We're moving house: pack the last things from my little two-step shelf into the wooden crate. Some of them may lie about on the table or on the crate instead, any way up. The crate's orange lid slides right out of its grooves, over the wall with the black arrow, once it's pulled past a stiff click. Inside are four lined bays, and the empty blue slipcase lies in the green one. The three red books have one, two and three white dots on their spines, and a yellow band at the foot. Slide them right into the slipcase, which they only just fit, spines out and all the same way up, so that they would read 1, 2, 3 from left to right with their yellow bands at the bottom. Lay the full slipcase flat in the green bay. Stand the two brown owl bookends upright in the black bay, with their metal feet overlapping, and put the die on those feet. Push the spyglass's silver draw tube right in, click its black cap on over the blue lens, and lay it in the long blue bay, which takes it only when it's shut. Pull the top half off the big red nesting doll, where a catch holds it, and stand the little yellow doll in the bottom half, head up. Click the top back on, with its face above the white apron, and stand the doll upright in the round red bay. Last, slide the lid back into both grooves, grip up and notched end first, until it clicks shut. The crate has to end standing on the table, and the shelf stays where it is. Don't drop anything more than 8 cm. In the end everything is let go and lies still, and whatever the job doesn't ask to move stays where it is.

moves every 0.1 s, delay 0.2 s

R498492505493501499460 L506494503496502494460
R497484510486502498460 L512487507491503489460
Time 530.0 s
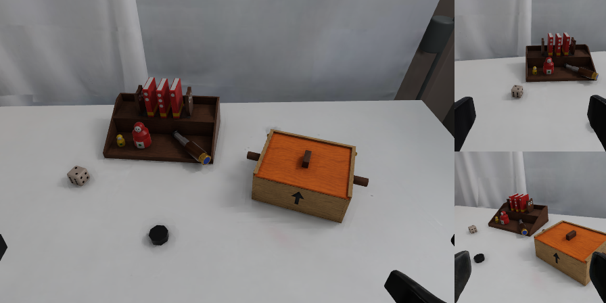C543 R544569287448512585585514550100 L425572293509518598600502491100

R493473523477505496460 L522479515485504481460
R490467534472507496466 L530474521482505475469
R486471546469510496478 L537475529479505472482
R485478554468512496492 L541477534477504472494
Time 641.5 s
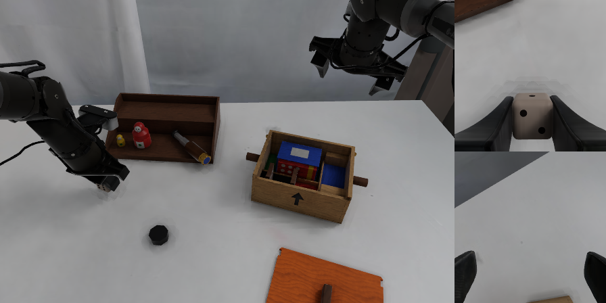C543 R556581385517585549586512450091 L441616350513597520590497457030

L573495475504502499490
L574496475503502499490
L574496474503502499490
L572495476503502498490
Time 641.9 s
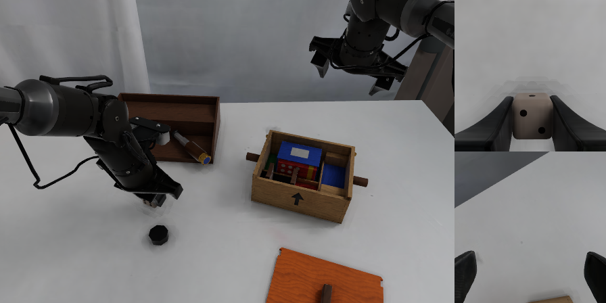C543 R556581385517585549586512450091 L468616339513597520589498454029

L571497475502502499490
L562500477
L554502479501501500490
L535508487
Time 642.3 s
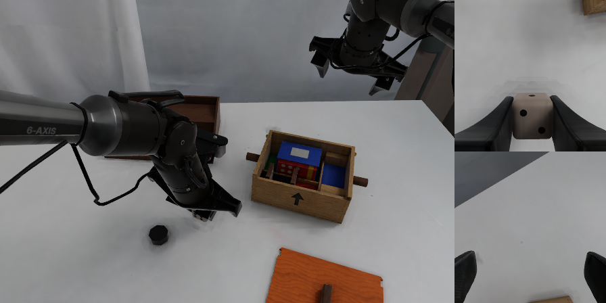C543 R556581385517585549586512450091 L489615332514596522587498451030

L520514494
L509516499
L505515502
L504509504503501498490
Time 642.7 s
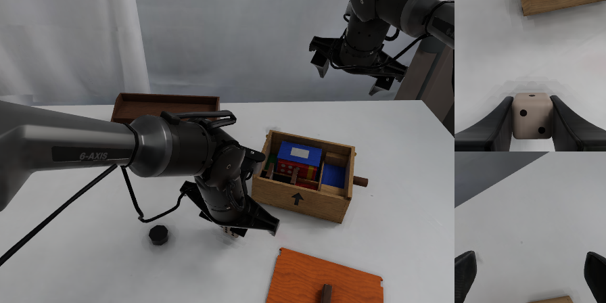C543 R556581385517585549586512450091 L500619326513597521587499451029

L504504503503501498490
L503502502
L502501502
L502501501
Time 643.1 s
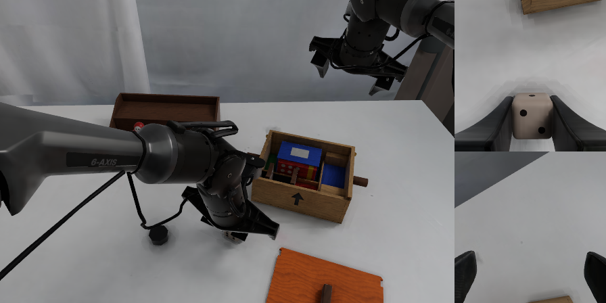C543 R556581385517585549586512450091 L500621327514597522587499451029

L502501501
L502501501
hold
hold
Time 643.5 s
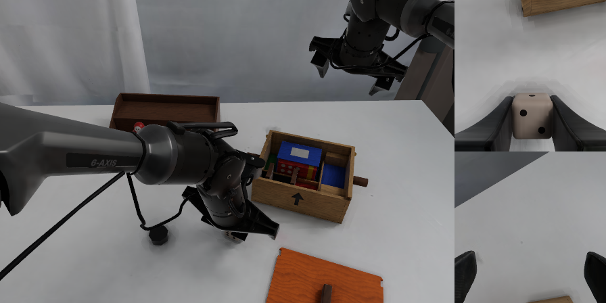C543 R556581385517585549586512450091 L501621328514596523587499451029

hold
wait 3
L499500501500500500514
L498499503500499500510
L497489500500499500508
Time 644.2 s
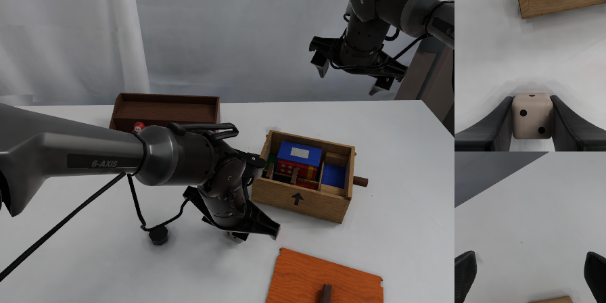C543 R556581385517585549586512450091 L501621328515596524587499451030

L496479497
R486503490498499502460 L492470496500499499500
R473506479496498503460 L489463495501499497500
R458511464493498505474 L484469496503499494500
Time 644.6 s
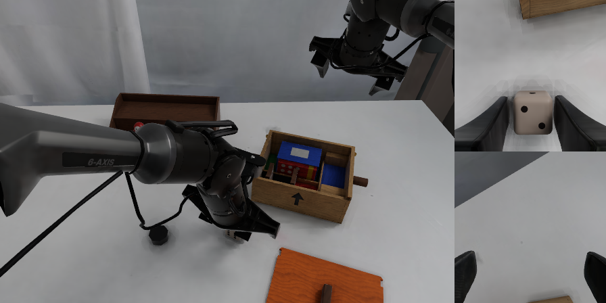C543 R556580385517585549586512450084 L501619327515596524587499451039

R445515453491497507493 L481476496505498492500
R443518445490497508500 L474483507509495487510
R446519441489498508500 L472486518513493483510
R450521439489498507500 L467488540518490482506
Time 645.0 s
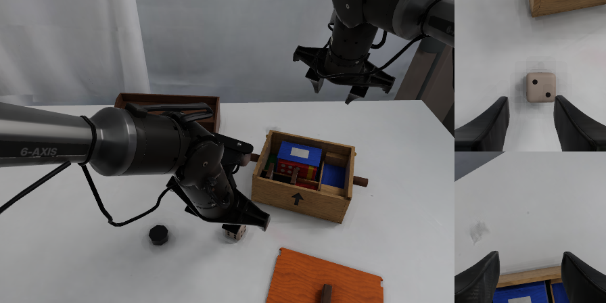C543 R542583371511590542587512452051 L495610325521594529588495452043

R452523439488499506500 L463490556522488482500
R450529443487499505500 L457488563525487485500
R448533448487499504500 L451486562526486488500
R446539451486500503500 L446486558525485493500
